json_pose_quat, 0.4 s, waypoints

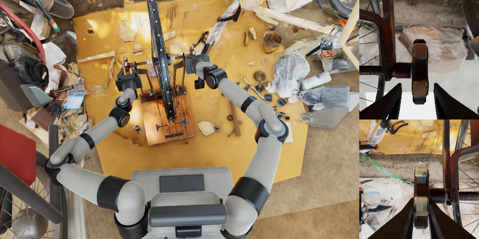R 647 -64 377, 77 13 -62, -16 99 -1, 16. L 595 229 380, 96 17 -23, -17 98 -1, 37. Camera 23 24 1359, 32 -2 -95, -2 -100 1
{"right": {"position": [0.647, -0.064, 0.377], "rotation": [0.434, -0.075, 0.897, 0.034], "gripper": 0.016}, "left": {"position": [0.595, 0.229, 0.380], "rotation": [0.619, -0.071, 0.781, 0.050], "gripper": 0.037}}

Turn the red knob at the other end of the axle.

{"right": {"position": [0.653, -0.059, 0.385], "rotation": [0.318, -0.086, 0.944, 0.029], "gripper": 0.010}, "left": {"position": [0.593, 0.231, 0.364], "rotation": [0.710, -0.064, 0.698, 0.062], "gripper": 0.038}}
